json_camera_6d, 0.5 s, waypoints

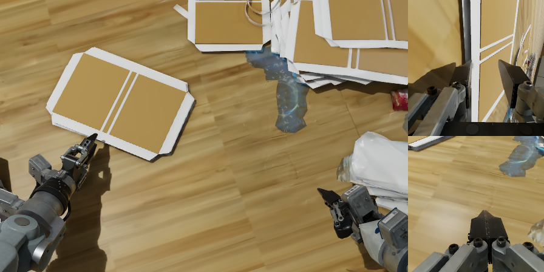R 226 107 1131, -45 -39 80, 81 -56 19, 0. L -233 13 1231, 31 -60 74, 18 -72 -67, 29. Camera 1209, 0 -33 -95
{"right": {"position": [0.226, 0.107, 1.131], "rotation": [-0.375, -0.734, -0.567, 0.809, -0.558, 0.187], "gripper": 0.000}, "left": {"position": [-0.233, 0.013, 1.231], "rotation": [-0.934, -0.337, 0.120, 0.176, -0.724, -0.667], "gripper": 0.029}}

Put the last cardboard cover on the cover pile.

{"right": {"position": [0.226, 0.107, 1.131], "rotation": [-0.374, -0.734, -0.567, 0.809, -0.557, 0.187], "gripper": 0.000}, "left": {"position": [-0.236, 0.018, 1.196], "rotation": [-0.933, -0.340, 0.122, 0.176, -0.723, -0.668], "gripper": 0.030}}
